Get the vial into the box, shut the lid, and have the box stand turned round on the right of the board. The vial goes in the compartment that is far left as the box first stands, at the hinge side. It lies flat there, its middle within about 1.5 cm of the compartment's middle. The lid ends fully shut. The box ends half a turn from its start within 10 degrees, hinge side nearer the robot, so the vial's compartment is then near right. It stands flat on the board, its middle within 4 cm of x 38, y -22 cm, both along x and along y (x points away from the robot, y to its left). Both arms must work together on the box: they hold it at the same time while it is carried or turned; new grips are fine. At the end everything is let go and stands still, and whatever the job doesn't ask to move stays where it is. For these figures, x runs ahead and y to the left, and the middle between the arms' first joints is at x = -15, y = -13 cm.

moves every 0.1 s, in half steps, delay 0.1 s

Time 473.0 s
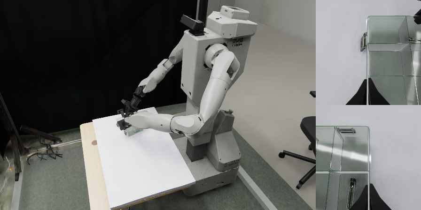C534 R439778614445577467447498585003e522728726 L435775582465575557585499553002e547710500

R502508505497508501498 L489506507499510502498
R497506501 L492506504
R497504501500502500518 L497502501
R500502500500500500518
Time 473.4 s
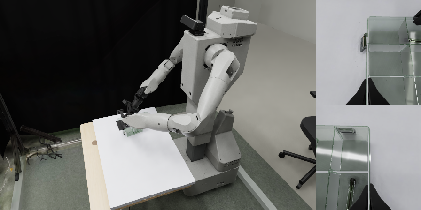C534 R439778615443576469450498587004e524729726 L434776583467574559587499549003e545709501

R501502498498500499514
hold
hold
hold
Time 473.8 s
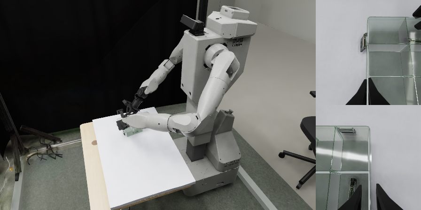C534 R439779615443576469450499587019e524728726 L434776583467574559587500549003e544709501

hold
R500472500500500500505
R500444500500500500505
R507450505489498490513
R515474512478496479511
R515494529478498473515
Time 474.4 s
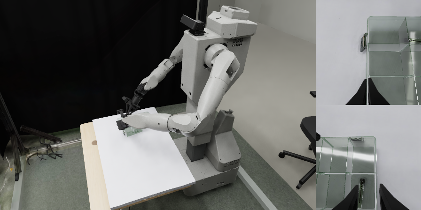C534 R440769614450577460449511586032e524726729 L434776583467574558587500549003e544709501

R522502534481498472510e495456554
R525498526478496473515e492452550
R514492531479496475511
R510490531479498475515
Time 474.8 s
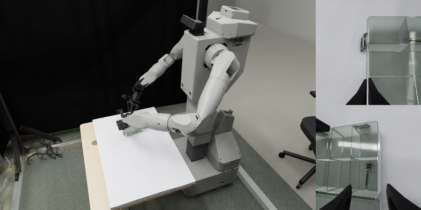C534 R445768618467577446452535580050e524719737 L434776583467574558587500549003e544709501

R517498530478498473510
R524502528479498471515
R524502528479498471511e495456537
R523498525478496473515e491454537
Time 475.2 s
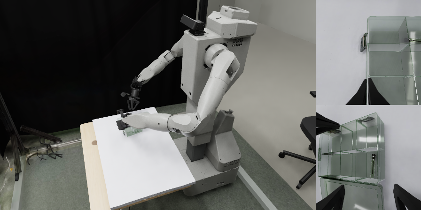C534 R449767622481572433459556572066e525714743 L434776583467574558587500549003e544709501

R512492532479498475511
R508492531479498475515
R514498524478498473511
R519516518479496471508e490480511
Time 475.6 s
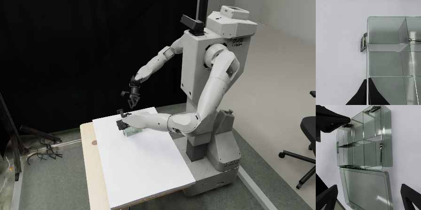C534 R451764627497560420471576558087e524708748 L434776583467574558587500549003e544709501

R516524508480498473500e484486503
R505518508489498483500
R490502505490500492500
R494502498490500492500
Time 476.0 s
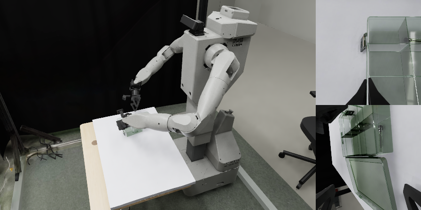C534 R455769628506551414482585549089e522707749 L434776583467574558587500549002e544709501

R503512497492498488500e481494495
R504514495490498488500e476492495
R498510499491498490500
R484498503495502496500
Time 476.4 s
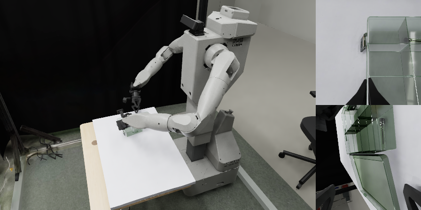C534 R457772627511543411489590542089e520707747 L434776583467574558587500549002e544709501

R491498501
Re489490502
R501498496e489490502
R499496497
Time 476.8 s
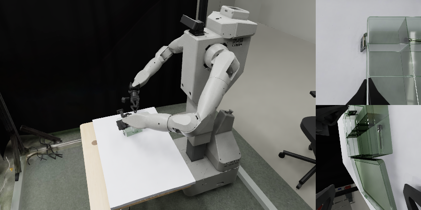C534 R456772627511543410490590542089e520706747 L434776583467574558587500549002e544709501

R497496503
hold
R504502501
hold
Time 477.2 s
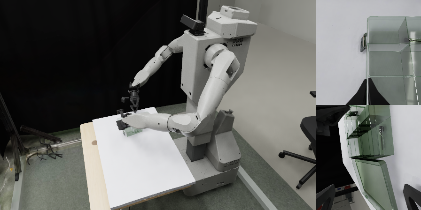C534 R455771627511543410489590542089e519706747 L434776583467574558587500549002e544709501

hold
hold
hold
hold
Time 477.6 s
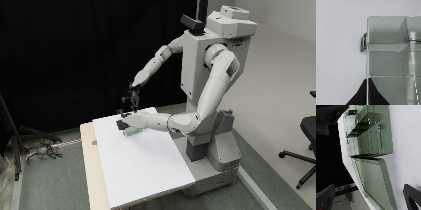C534 R455771627511543410489590542089e519706747 L434776583467574558587500549002e544709501

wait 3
R503506486
R505512474
R508510471
R512506473e486500491
R512504479e484490498
R506494485
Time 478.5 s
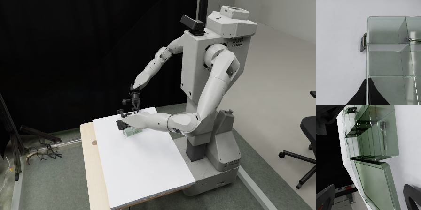C534 R460775621512543411491590542089e518707745 L434776583467574558587500549002e544709501

R495486485
R502492484
R519492488497500501500
R531486492496500500500e499480515
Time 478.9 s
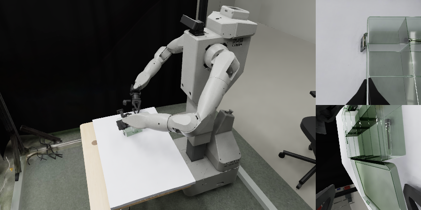C534 R459773620510544411489590543090e517706746 L434776583467574558587500549003e544709501

R555480501492502497500e510468529
R571476511492504497500
R570466517492506497500
R566462524497508497500
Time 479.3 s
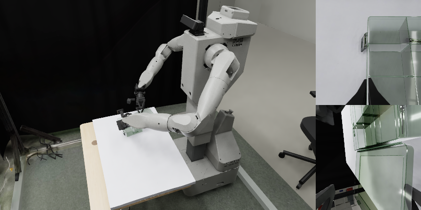C534 R470768620507539408491592538090e519700752 L434776583468574559588500548002e544709501

R548468520
R519454511500506500500
R499436504499510502500
R499430497497510501500
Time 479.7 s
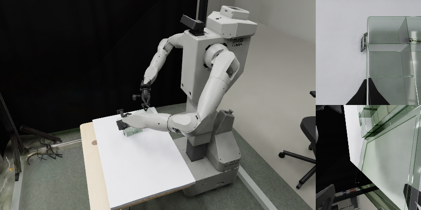C534 R475759622501539408494592538090e522691758 L434776583467574558587500548002e544709501

R489436494e502478511
R473444488e498498499
R471446481
R465454472
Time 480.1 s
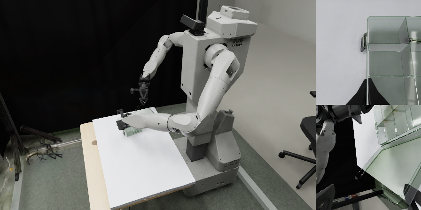C534 R471747621499539408495592539090e520688759 L434776583467574558587500549002e544709501

R453456466
R440452461
R434462459e485562458
R432476458e486572450
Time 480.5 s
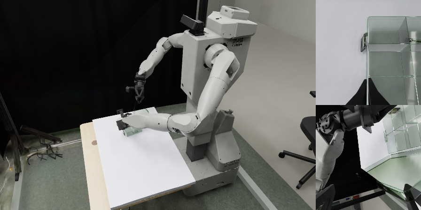C534 R461739615501539408494592539090e517693754 L434776583467574558587500549002e544709501

R441488459
R464508470 L500500500500500500520
R473512480 L500500500500500500520
R477520487 L496474499500500500518
